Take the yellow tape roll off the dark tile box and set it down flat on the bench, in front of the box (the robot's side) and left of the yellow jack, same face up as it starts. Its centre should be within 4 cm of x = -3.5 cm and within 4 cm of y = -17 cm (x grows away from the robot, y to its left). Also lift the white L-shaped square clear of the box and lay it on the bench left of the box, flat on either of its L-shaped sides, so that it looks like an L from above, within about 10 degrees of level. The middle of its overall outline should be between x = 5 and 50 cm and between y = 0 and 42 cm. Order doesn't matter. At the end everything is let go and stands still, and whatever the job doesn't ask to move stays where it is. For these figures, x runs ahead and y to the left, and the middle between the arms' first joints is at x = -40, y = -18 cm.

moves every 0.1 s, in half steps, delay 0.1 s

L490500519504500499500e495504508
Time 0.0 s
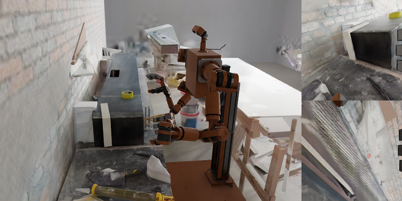C520 R497674821408539492508500400114e594682833 L503680606406534493482469593121e577667580

R504500494 L467496566515498494500e478510532
R504500494 L440484630529496491500e457516561
R503500497 L427464684536500488500e442516584
R503500497 L431440719539504483500e430506597
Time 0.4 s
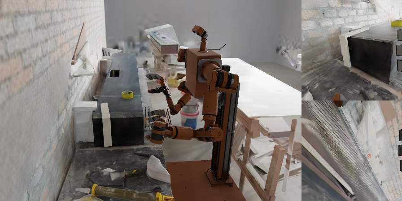C520 R497674821408539492508500400114e594682833 L492677631409541498478455586121e570668590

R503500497 L445418733538510481500e428496602
L468410713533512481500e435488593
L490418675524514484500e450484577
L500446607514510491500e469488548
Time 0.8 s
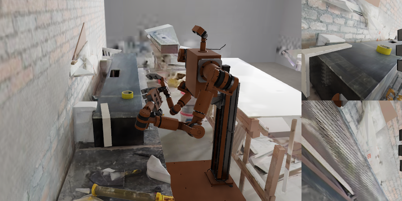C520 R497674821408539492508500400114e594682833 L484659675416552516477439576121e558667607

L500478540505504496500e488494519
L501498508
hold
L501504497
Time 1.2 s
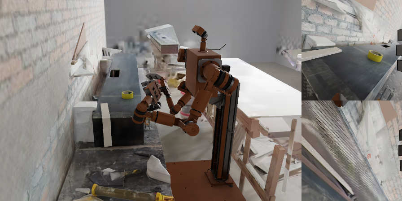C520 R497674821408539492508500400114e594682833 L484656680417553518477438575121e554665613

L501504497
L502504499
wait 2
L493502511499498498500e498500505
L475502546496494495500e487492522
L456502592493492492500e472482545
L445502630488488492500e461472566
L443502659482486492500e455462579
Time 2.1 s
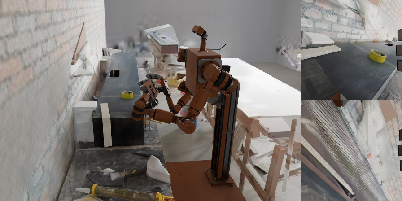C520 R497674821408539492508500400114e594682833 L476657698419558511469443576121e549662621

L445498677478486498500e452450589
L454492678473484508500e458442591
L465484667472484517500e464440586
L473476647474486523500e472440579
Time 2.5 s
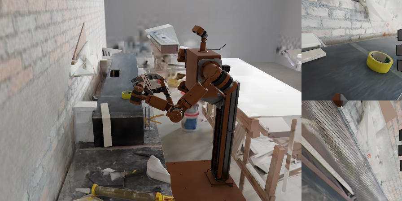C520 R497674821408539492508500400114e594682833 L466657734418556490461457581121e542652638

L480470621480488525500e481446567
L489472590485490523500e489458551
L496478551491494516500e496476529
L496492519497498508500e498490511
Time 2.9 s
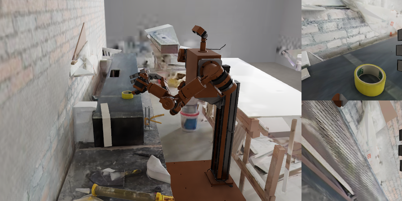C520 R497674821408539492509500400114e594682833 L464651754411541479462460583121e538643649

L500498504
hold
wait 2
L495506504e500496504
L482520515e496488512
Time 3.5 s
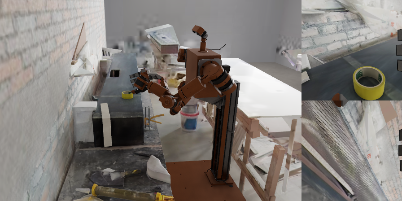C520 R497674821408539492509500400114e594682833 L463652754411540478462460583121e538641651

L471536526501500497500e495478521
L467546532e494470528
L470550528e496470529
L476548522e498474524
